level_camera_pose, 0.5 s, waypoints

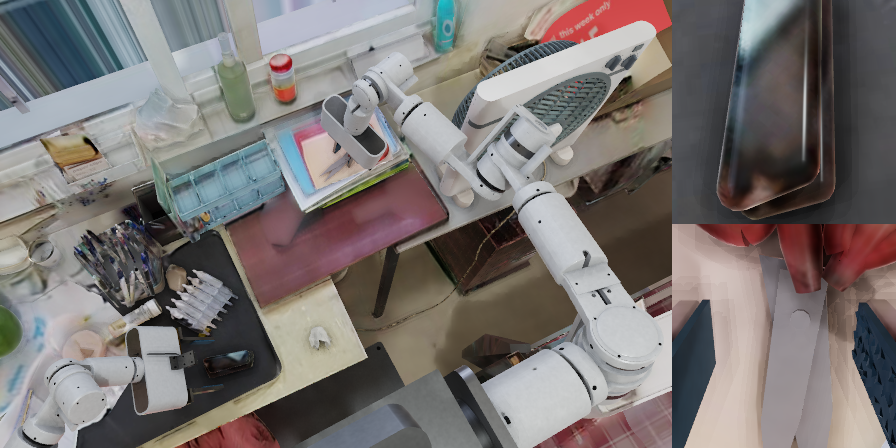R 20 1090 649, -11 98 18, 70 20 -69, 40. L -266 1147 170, 59 79 17, 28 0 -96, 93. Camera 1217, 0 92 40, 100 0 0
R505773412489598518570520431040 L434787292559579517528500404093

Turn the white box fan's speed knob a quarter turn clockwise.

R505764411489598518571520433039 L434787292559579517528500404094
